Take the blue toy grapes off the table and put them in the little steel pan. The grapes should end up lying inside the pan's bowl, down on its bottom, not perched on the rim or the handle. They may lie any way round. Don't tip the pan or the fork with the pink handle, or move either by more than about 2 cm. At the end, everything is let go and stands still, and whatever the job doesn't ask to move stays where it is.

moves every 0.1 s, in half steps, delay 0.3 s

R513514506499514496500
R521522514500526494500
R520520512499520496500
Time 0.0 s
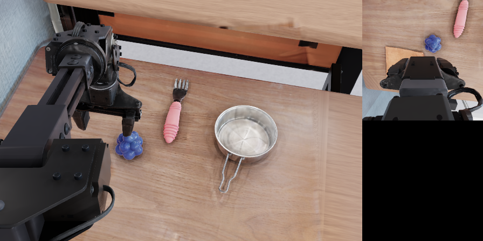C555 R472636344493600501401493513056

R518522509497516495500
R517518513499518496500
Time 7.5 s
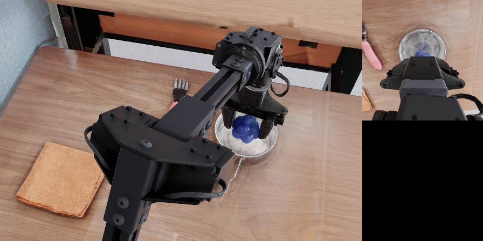C555 R524645350499600498407500536046

hold
hold
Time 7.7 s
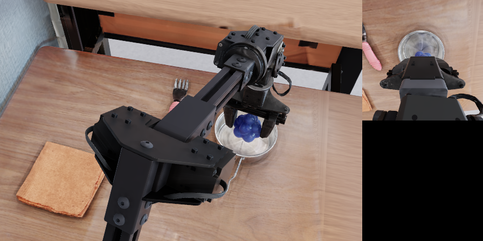C555 R525644350499600498407500537046

R495516503
R490530506
R489526501
R492526500
R494526500
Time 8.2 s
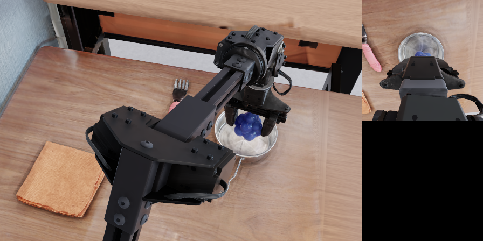C555 R525645351500600501407500537046

R492526498
R490524497
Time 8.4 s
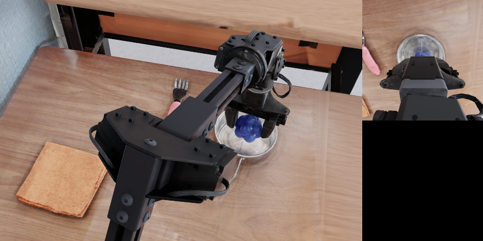C555 R525647352501600501407500537046

R492516498
R492516500
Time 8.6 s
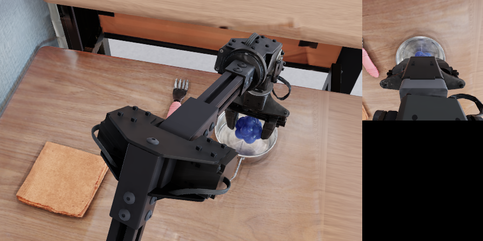C555 R526649352501600502407500537046

R492518500
R492522498
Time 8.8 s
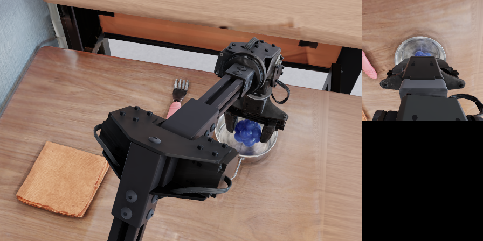C555 R526650352501600501407500537046

R490520497
R490514497498500501514
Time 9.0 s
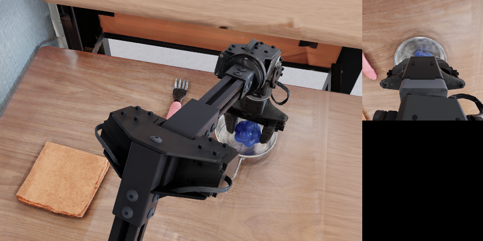C555 R526651352501600502407500537046

R492508500498500499508
R492506500498500499506
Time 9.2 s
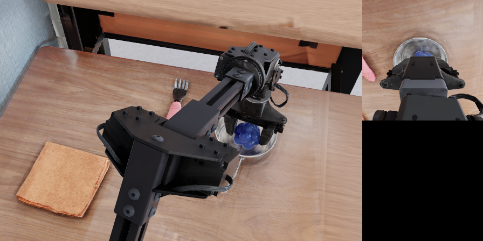C555 R526653352501600501407500537046

R492506498
R492506498
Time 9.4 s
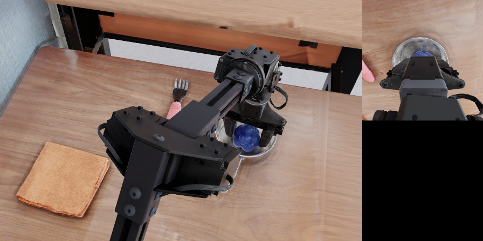C555 R525653352501600501407500537049

R492506498
R494502498
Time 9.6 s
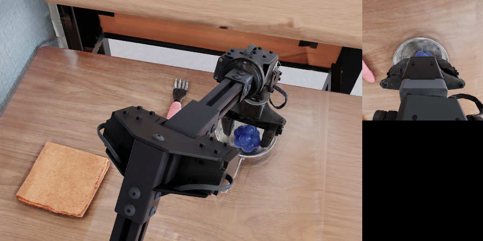C555 R525653352501600502407500537053

R496502499
hold
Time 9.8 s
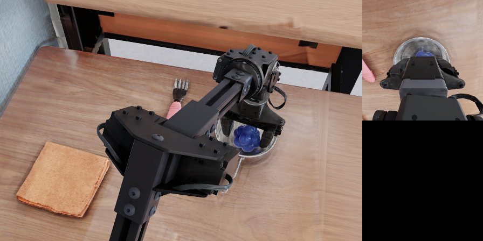C555 R525654352501600501407500537053

hold
hold
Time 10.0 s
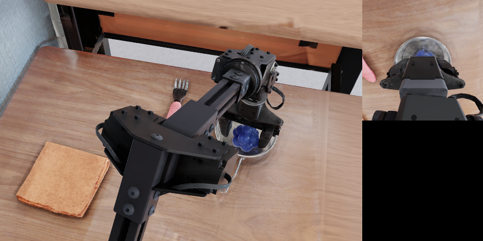C555 R524654352501600501407500537053

R507476506
R513450514
R512434509
R509424505
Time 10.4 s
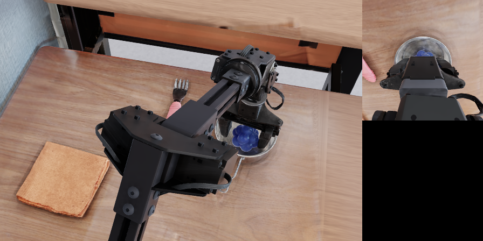C555 R524654352500600500407500537053

R500414492
R496408482
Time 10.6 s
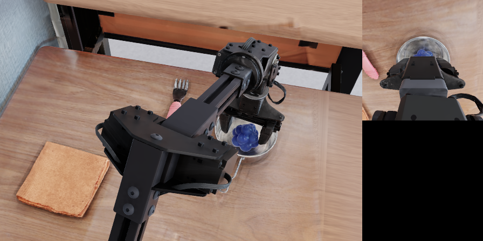C555 R524650352499600498407500537053

R499440487
R503472497
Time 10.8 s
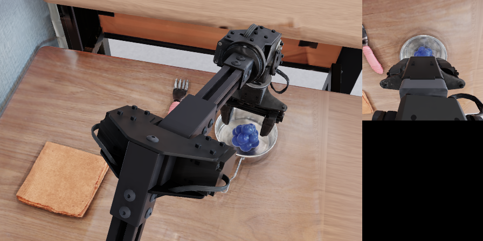C555 R524644352499600498407499537053

R503490497
R503494497
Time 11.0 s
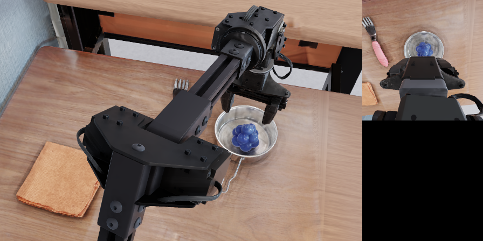C555 R524636352500600500407500536053

R503494497
R503496497
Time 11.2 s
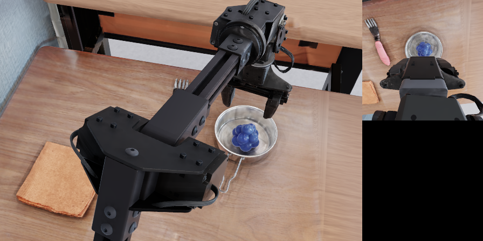C555 R524634352500600502407500536053

R503496497
hold
hold
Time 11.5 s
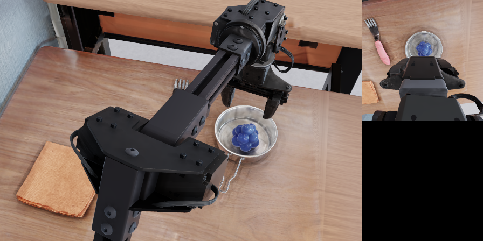C555 R524634352500600501407500536053

hold
hold
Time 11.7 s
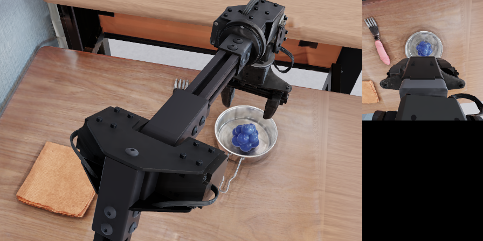C555 R523634352500600501407500536053

hold
hold
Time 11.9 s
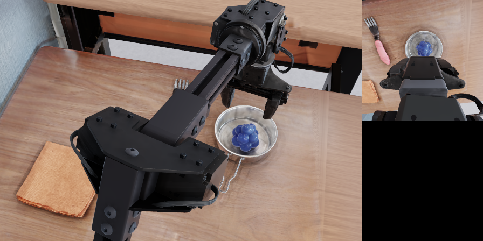C555 R523634352500600501407500536053

hold
hold
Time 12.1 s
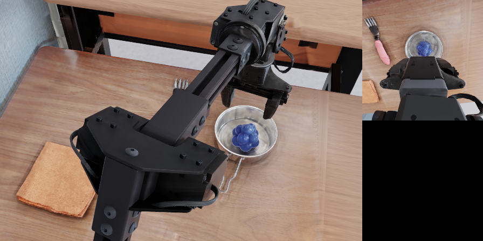C555 R523634352500600501407500536053

hold
hold
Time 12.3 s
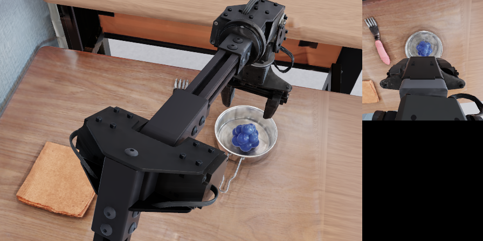C555 R523633352500600501407500536053

hold
hold
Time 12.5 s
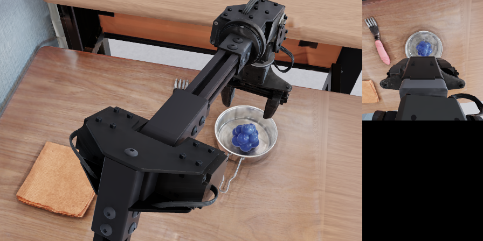C555 R523633352500600501407500536053

hold
hold
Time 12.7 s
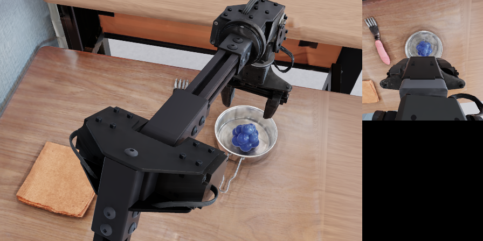C555 R523633352500600501407500536053

done
